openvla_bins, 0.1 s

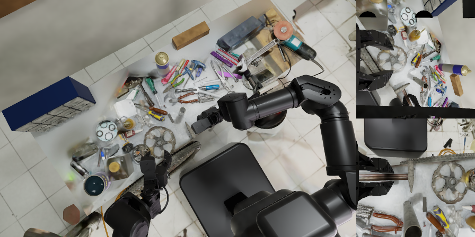R 118 24 1065, -22 22 95, -48 -87 8, 21. L -87 150 880, -5 -42 91, 100 -9 1, 58. Camera 1110, 0 -9 -100

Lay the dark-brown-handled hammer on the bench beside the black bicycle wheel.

128 129 131 128 128 128 10 128 128 128 128 128 128 138
